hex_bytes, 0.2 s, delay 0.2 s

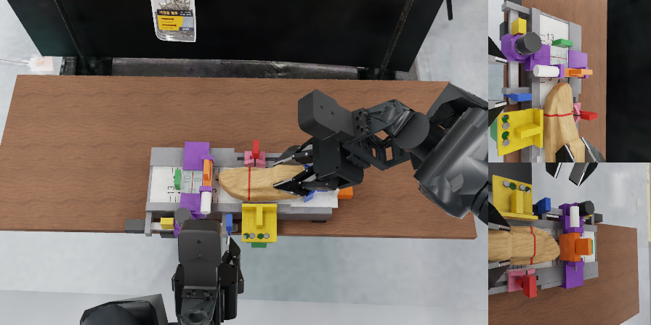R 64 747 328, -70 71 0, 2 2 100, 30. L -45 758 216, 3 65 76, 100 -1 -3, 38. Camera 936, 0 91 42, 100 0 0

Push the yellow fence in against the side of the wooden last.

8048048007FB8037FCFFF84D8A48027F87BF7FEB68
